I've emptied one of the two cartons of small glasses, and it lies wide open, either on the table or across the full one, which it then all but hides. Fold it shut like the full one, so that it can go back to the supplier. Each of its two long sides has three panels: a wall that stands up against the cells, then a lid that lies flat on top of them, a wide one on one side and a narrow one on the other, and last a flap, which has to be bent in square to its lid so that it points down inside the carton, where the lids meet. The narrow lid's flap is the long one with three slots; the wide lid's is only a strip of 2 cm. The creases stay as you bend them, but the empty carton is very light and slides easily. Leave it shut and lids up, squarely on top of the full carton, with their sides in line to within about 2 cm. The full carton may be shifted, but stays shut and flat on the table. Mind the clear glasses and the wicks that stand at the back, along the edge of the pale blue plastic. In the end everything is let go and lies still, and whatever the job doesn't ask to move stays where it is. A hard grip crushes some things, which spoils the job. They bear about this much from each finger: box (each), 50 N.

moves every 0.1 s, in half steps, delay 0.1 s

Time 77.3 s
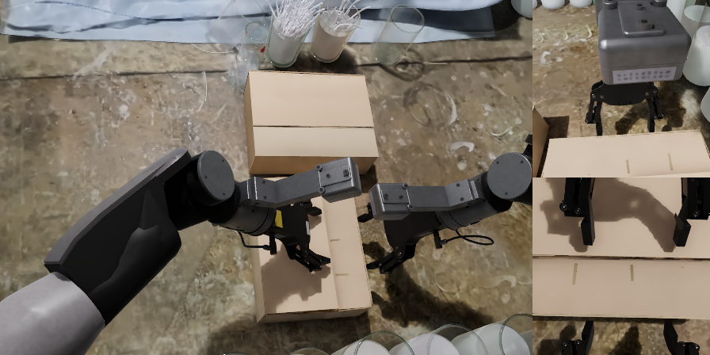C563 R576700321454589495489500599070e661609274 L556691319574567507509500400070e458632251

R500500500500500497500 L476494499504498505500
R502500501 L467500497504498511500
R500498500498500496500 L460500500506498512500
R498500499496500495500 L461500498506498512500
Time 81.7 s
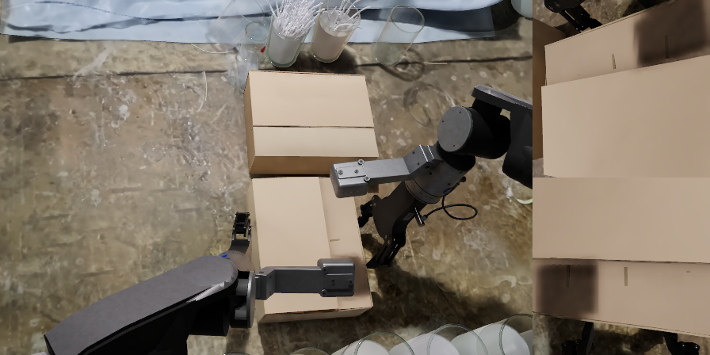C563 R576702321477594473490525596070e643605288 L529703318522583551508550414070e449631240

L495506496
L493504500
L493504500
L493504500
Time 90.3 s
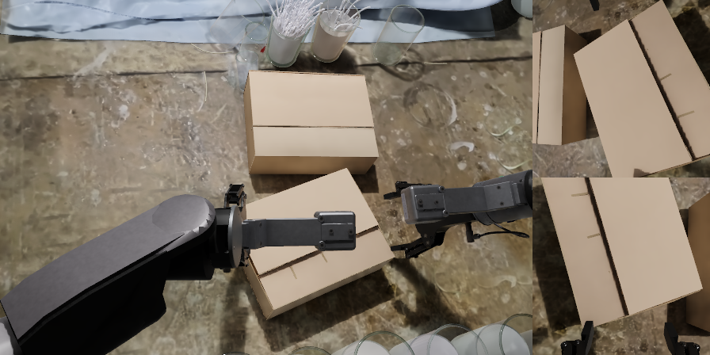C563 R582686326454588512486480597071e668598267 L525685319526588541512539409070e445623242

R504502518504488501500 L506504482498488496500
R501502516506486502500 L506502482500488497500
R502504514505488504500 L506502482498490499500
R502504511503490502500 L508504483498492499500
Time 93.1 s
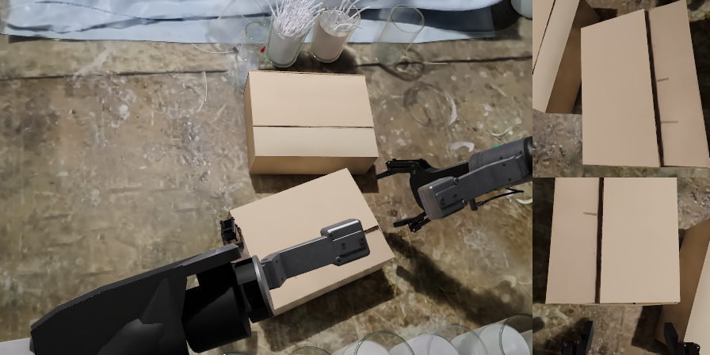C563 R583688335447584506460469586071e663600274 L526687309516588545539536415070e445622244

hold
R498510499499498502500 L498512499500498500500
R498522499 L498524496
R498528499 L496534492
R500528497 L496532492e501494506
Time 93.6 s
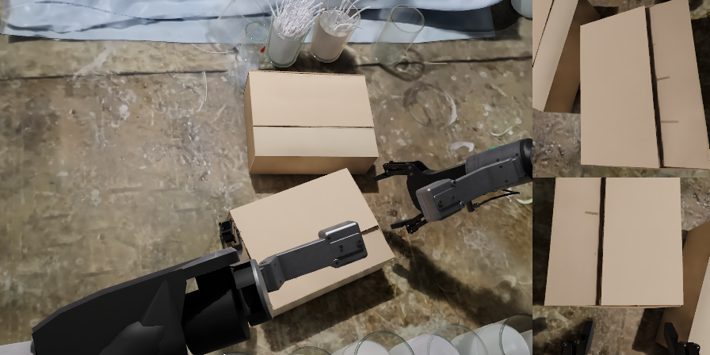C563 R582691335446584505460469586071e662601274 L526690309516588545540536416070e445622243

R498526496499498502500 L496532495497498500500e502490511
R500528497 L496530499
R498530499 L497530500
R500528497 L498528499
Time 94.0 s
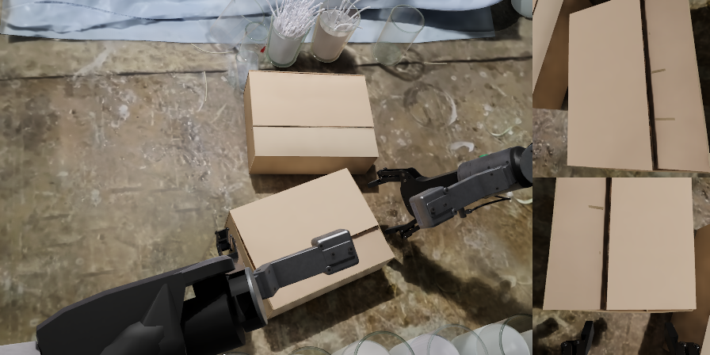C563 R582696335445584504459469586071e660603276 L525696308516588545540535416070e445622244

R495524496 L504528498
R494520495 L509524502e513498520
R491518496 L510524503e513494522
R494518495 L507518508
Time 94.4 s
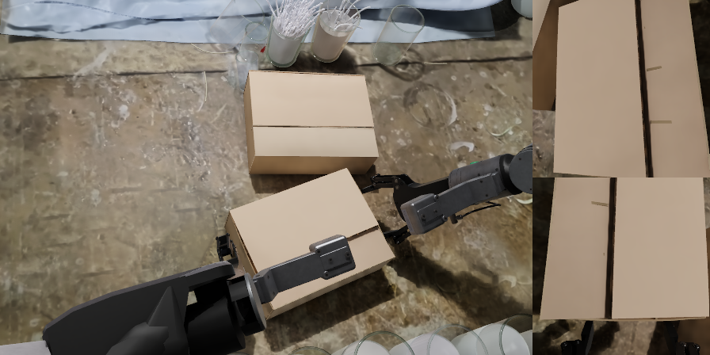C563 R580700334445584504459469586071e659604277 L526701308516588544541535416070e447622245

R495516496 L506514505
R495508496 L509508504
R494502498 L510506503
R491500496 L510504503e512490521
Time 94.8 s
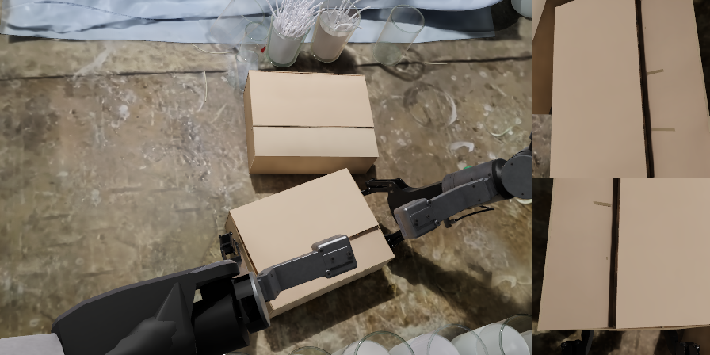C563 R579702334446584504459469586071e658605277 L527703309516588545540535416070e448622247

R489500494 L510502503e510486523
R491488496 L507486508
R492474497 L505474506
R494476498 L508476506
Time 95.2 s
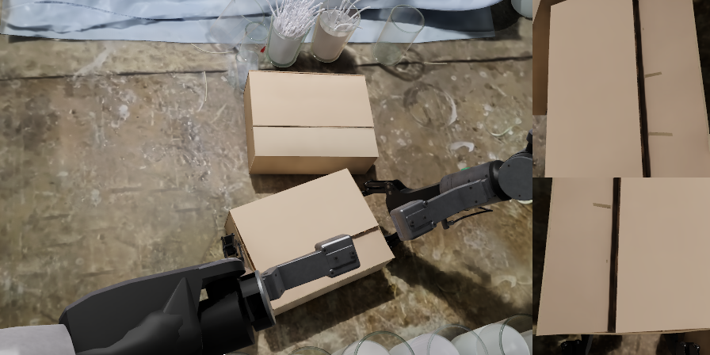C563 R579702333447584504459470586071e658605277 L528703309515589543540534415070e449620250

R494476501 L506474509
R494474498 L505472506e501472516
R493478500 L506476509e501474516
R493486500 L504486511
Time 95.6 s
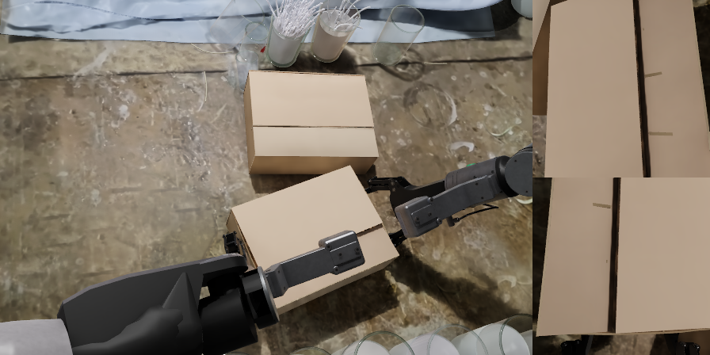C563 R579699333447584505459470586071e659604276 L528699309515589543541534415070e449618251

R494492498 L506494505
R494494498 L506494505
R494494498 L506494505
R494494498 L506494505
R494496498 L506494505
R494496498 L506494505
R494496498 L505496504
R494496498 L505496504
R495498496 L505496504
R495498496 L505496504
R494498498 L505496504
R494498498 L505496504
R494498498 L505496504
R494498498 L505496504
R494498498 L505496504
R494498498 L505496504
R495486494500504500500 L502486507500504500500
R496476489500508500500 L502474511500510500500
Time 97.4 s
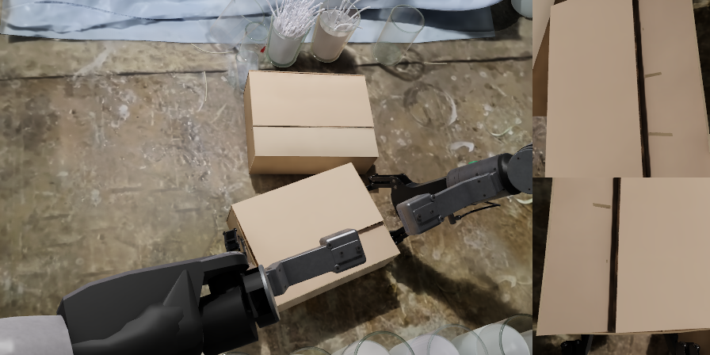C563 R579697333447585505460469586071e660603276 L528698309515589543540535415070e448616252

R495468486500510503500 L501468516503512500500
R494466485500510503500 L501466516503512500500
R494466485500510503500 L502468514501512498500e494448511
R492466487500508503500 L501466516501510498500e496446509
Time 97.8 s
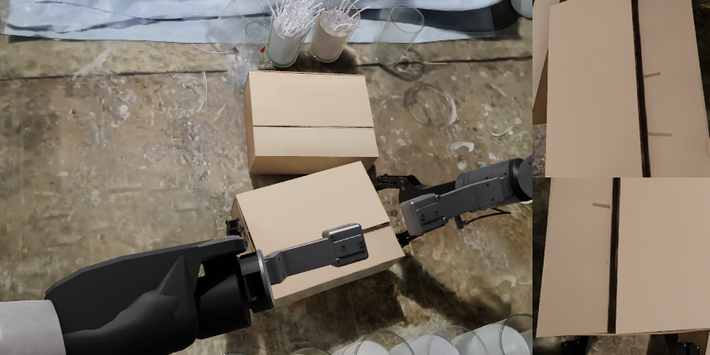C563 R580693331448585509467470589071e664601272 L528693311518589542533535412070e447609253

R491468488499508504500 L500466517501510498500
R492468491500510503500 L501468518502512497500
R492468491500510503500 L502470521502512497500
R489466492502508504500 L500470520501510498500
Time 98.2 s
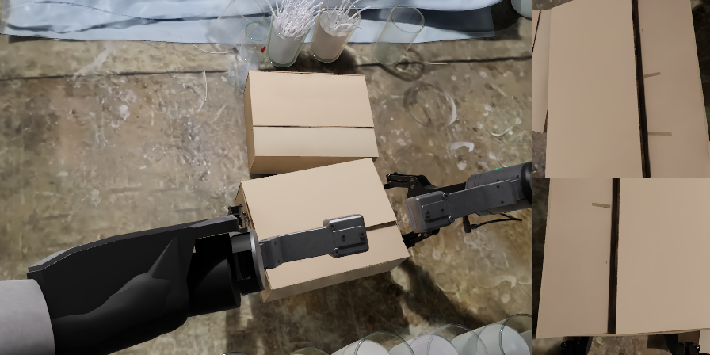C563 R581688330449585513474470592071e667599269 L527688314521589540526534410070e446601254

R490468493502508504500 L503468520501512498500
R492468491500510503500 L503470520501512498500
R490476493500506503500 L502478514501506498500
R490482500500504503500 L504486518501506498500
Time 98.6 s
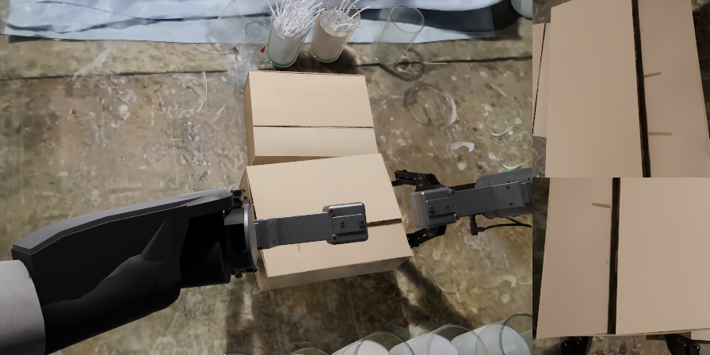C563 R581683329450585518481469593071e669598266 L526683318524589539519535408070e446595254

R491486506500506503500 L506490522501508498500
R491484508500506503500 L505488529501510498500
R491484508500506503500 L507488528500510497500
R491484508500506503500 L505486529500510497500
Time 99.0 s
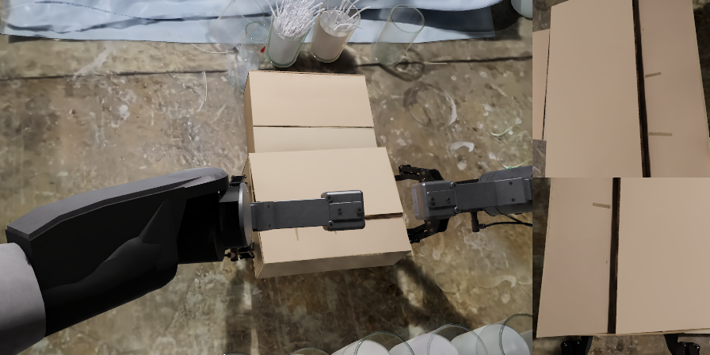C563 R581681330451585520486469594071e670597265 L526681322526589538514535407070e447592255

R491486508500508503500 L505486529501510498500
R491488506500506503500 L506490525501508498500
R490490513 L507494523
R492492521 L508496526
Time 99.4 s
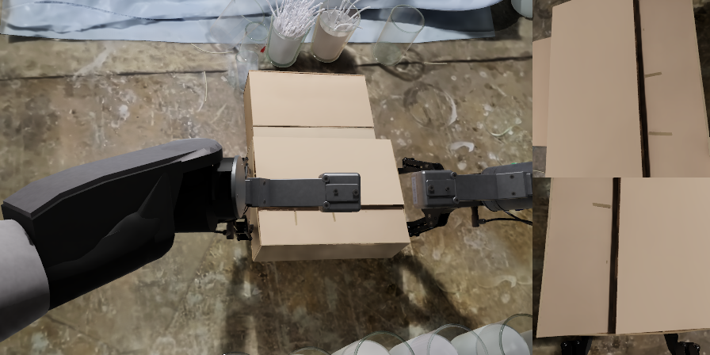C563 R582679333452584523492469595071e669597265 L526679328528589536509535407070e448590257

R491494528 L508496529
R491496528 L508498529
R491496528 L508496529
R491496528 L510496530
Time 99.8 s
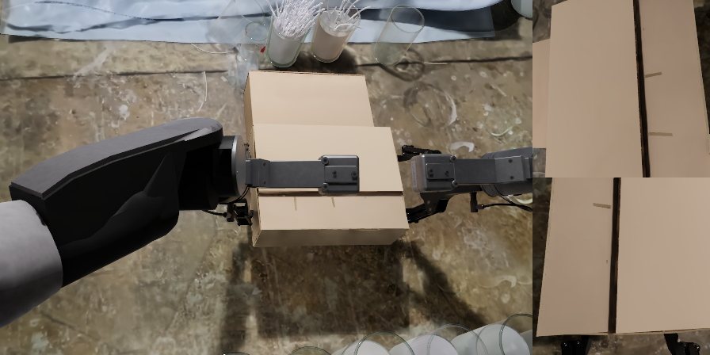C563 R582679338452584523492469595071e668597268 L526679333528589536509535407070e451590260

R493496530 L510498530
R492496521 L509498522e508512509
R490498520 L507498520e507514508
R492498524 L509498524
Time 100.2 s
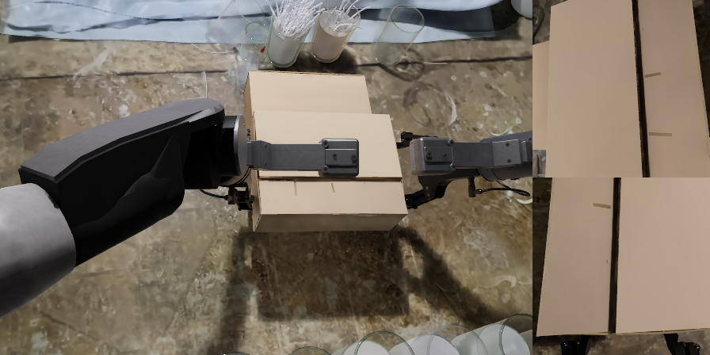C563 R582679343451584523492469595071e665597271 L526679339528589536508536407070e453590262

R494498528 L511498528
R494500528 L511498528
R491500528 L508500529
R491500528 L508500529
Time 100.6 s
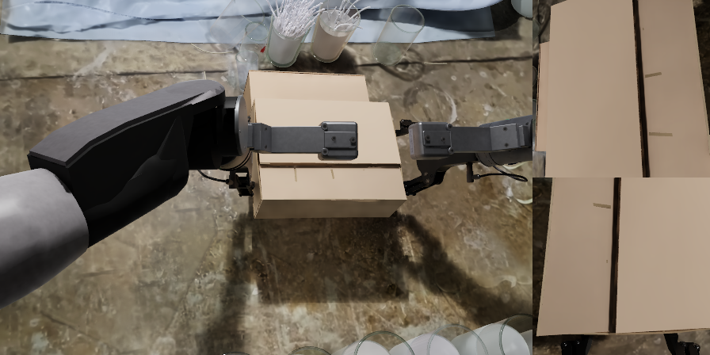C563 R582679349451584523492469595071e662598274 L526679344528589536508535407070e456591264

R491500528 L508500529
R493500520 L510500520
R493500520 L510500520
R493502522 L510500523
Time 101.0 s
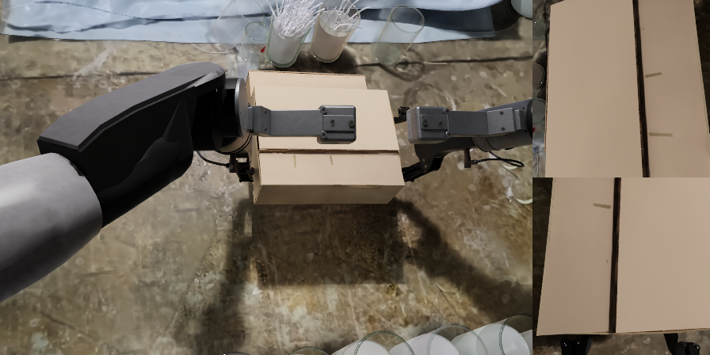C563 R582679354451584524492469595071e659598277 L526679350528589536508536407070e459592267

R492502527 L509500527
R492502527 L509500527
R494502528 L509500527
R494502528 L509500527e519518512
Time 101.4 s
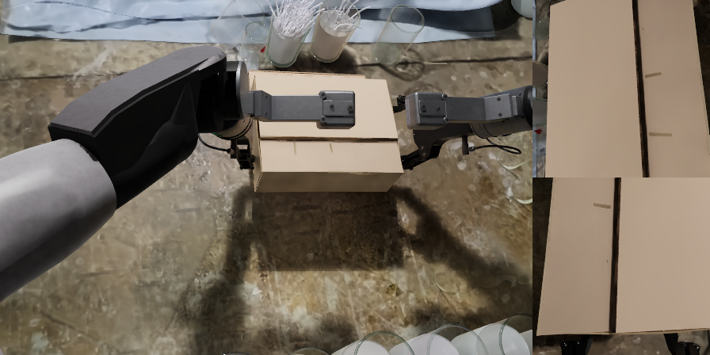C563 R582679360451584523492469595071e656599280 L526680355528589536508536407070e463593269

R494502528 L508500529e519518512
R493502520 L510502520
R491502518 L508502519
R493502520 L510502520
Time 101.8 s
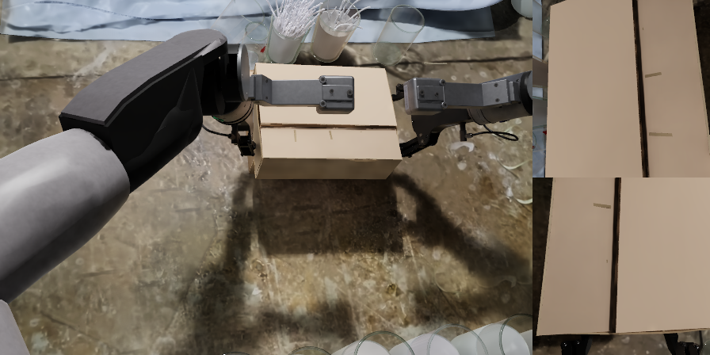C563 R582679365451584524492469595071e652599283 L526680360528589537508536407070e466595271

R493504522 L509502522
R493504520 L510502520
R492504517 L508502519
R492502517 L508502516
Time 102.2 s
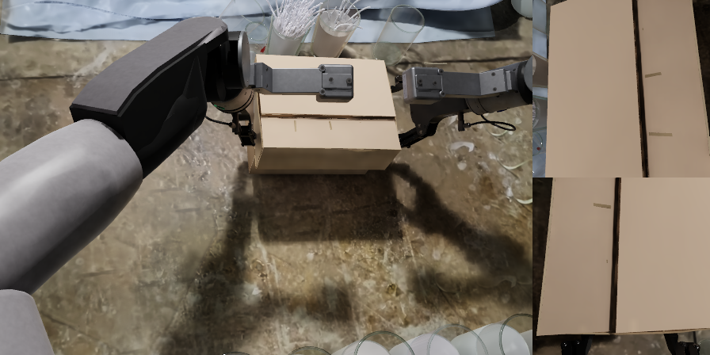C563 R582680370451584524492469595071e649600285 L527680365528589536508536407070e470596273

R492502514 L508502513
R492502511 L508502513
R492504511 L509502512
R493504510 L508502509
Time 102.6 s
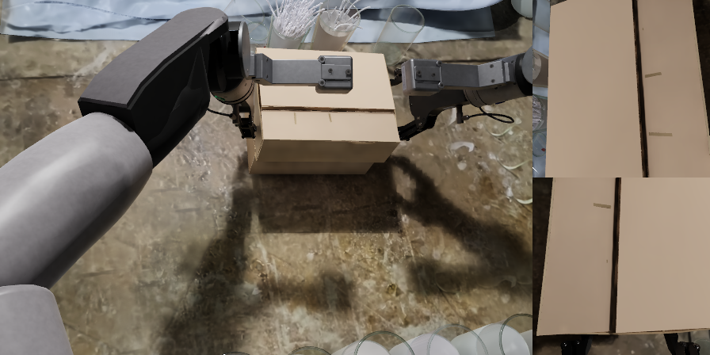C563 R582680373451584524492469595071e646601287 L527680368529589537508536407070e473597274

R492502504 L508502503
R493504502 L508504503
R492504504 L509506504
R492506504 L509506504
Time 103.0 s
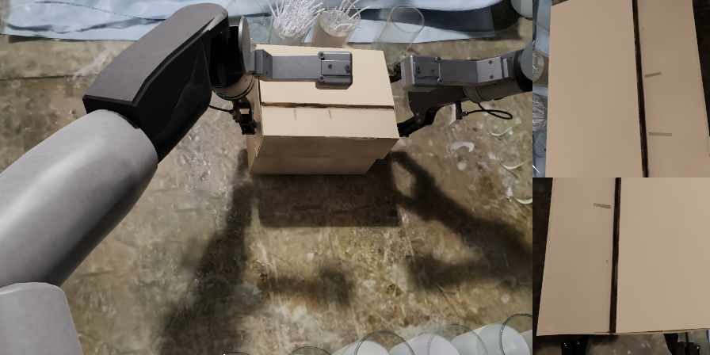C563 R582680375451584524492469595071e644601288 L527681370529589537508536407070e474597275

R492506504 L508506503
R490504503 L508504503
R490504503 L508504503
R490504503 L508506503
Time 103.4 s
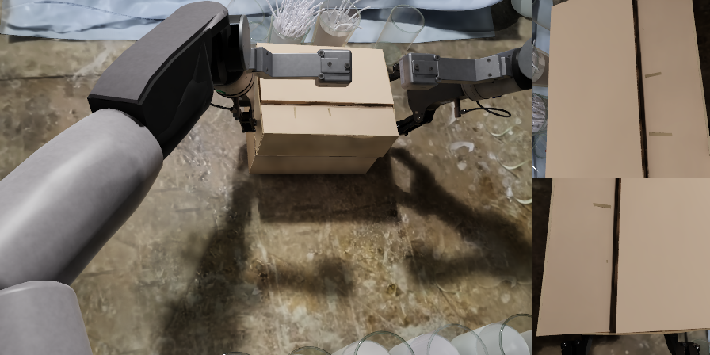C563 R582681376451584524492469595071e643602289 L527681371529589537508536407070e476598276

R492506501 L508506503
R492506501 L509506502
R490504503 L509506502
R490504503 L506506502
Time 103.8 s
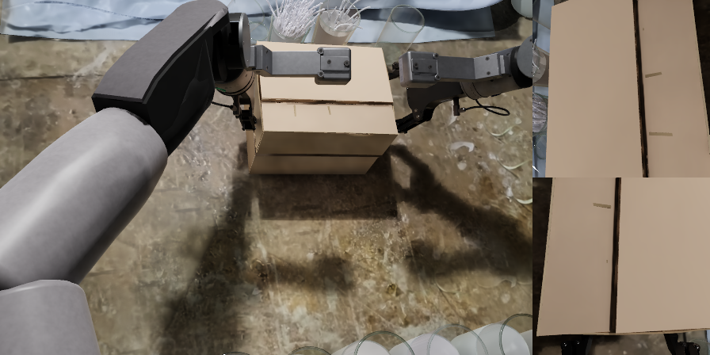C563 R583682377451584524492469595071e641602289 L527682372529589537508536407070e477599276

R490504503 L506506502
R492506501 L508506503
R492506501 L509506502
R490504500 L507504500
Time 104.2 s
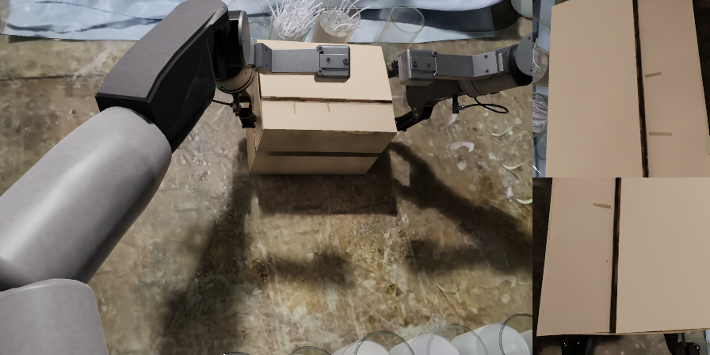C563 R583682378451584524492468595071e640603290 L527683374529588537508536407070e479600276

R490502497 L507504498
R491502496 L508504496
R491502496 L508504496
R491502496 L508504496
R491502496 L508502496
R491500496 L508502496
R491500496 L508504496
R491502496 L508504496
R491502496 L508502496
R491500496 L508502496
R491500496 L508504496
R491502496 L508504496
R492510494 L509512494
R493520492 L510522493
